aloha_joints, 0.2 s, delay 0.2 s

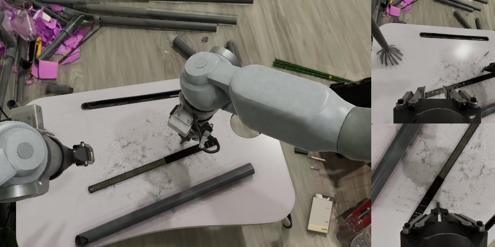R joints 25 78 -77 56 0 1 -60, 627 -9 22, 15 12 -98, 65 73 19, 5. L joints 130 37 -84 -101 -146 26 -37, 556 203 136, 38 -18 -91, -2 -98 18, 36. Camera 138 68 981, 48 -8 -87, -16 -99 0
[2.275, 0.644, -1.461, -1.760, -2.556, 0.459, -0.645, 0.37, 0.434, 1.366, -1.343, 0.982, -0.006, 0.026, -1.052, 0.05]

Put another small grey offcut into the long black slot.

[2.275, 0.644, -1.461, -1.760, -2.556, 0.459, -0.645, 0.38, 0.342, 1.346, -1.200, 0.881, 0.093, -0.364, -0.863, 0.00]
